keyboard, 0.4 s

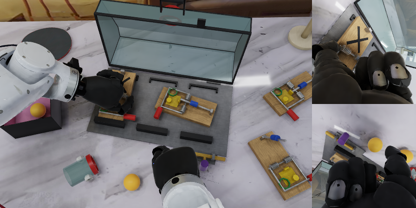R 18 629 165, -1 100 0, -20 0 -98, 55, tips -69 -99 192, -58 -167 207, -50 -116 104, -25 -109 113, -14 -107 107. L -131 651 395, 10 85 52, 98 1 -21, 63, tips -38 98 214, -22 170 218, -23 116 122, -2 109 119, 11 106 111. Camera 698, -3 88 48, 100 4 0

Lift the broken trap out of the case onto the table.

R> z3 L> a1 r56 w5 x44
